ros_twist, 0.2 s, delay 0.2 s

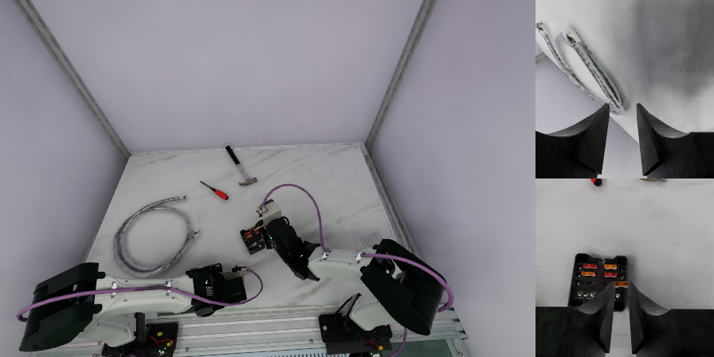R 291 -61 85, 81 40 -43, 45 -89 1, 17. L 157 165 59, 64 21 -74, -74 -10 -66, 35. Camera -91 -61 842, 62 -2 -78, -5 -100 -1

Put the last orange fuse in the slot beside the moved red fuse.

right_twist: {linear: {x: -0.010, y: 0.001, z: -0.033}, angular: {x: -0.06, y: 0.02, z: 0.00}}
right_gripper: {position: 0.000}
left_twist: {linear: {x: 0.000, y: 0.000, z: 0.000}, angular: {x: 0.00, y: 0.00, z: 0.00}}
left_gripper: {position: 0.035}
